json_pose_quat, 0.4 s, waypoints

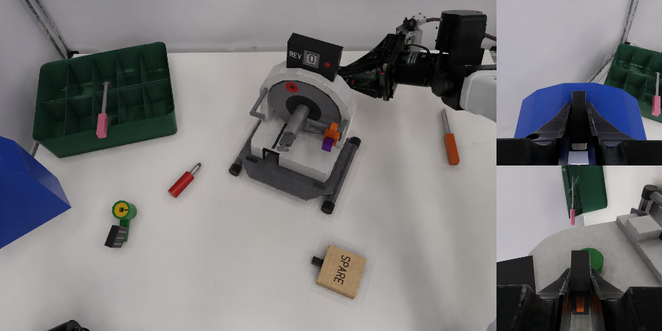R 490 -122 182, 40 88 -26, -10 -24 -97, 16. L 207 445 338, 80 59 -6, 59 -81 2, 12. Camera -3 6 703, 50 7 -86, 4 -100 -5
{"right": {"position": [0.490, -0.122, 0.182], "rotation": [0.594, -0.777, 0.164, -0.130], "gripper": 0.016}, "left": {"position": [0.207, 0.445, 0.338], "rotation": [0.208, -0.691, -0.232, -0.652], "gripper": 0.012}}

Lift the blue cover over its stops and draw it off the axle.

{"right": {"position": [0.489, -0.122, 0.179], "gripper": 0.004}, "left": {"position": [0.178, 0.465, 0.285], "rotation": [0.240, -0.694, -0.264, -0.626], "gripper": 0.000}}
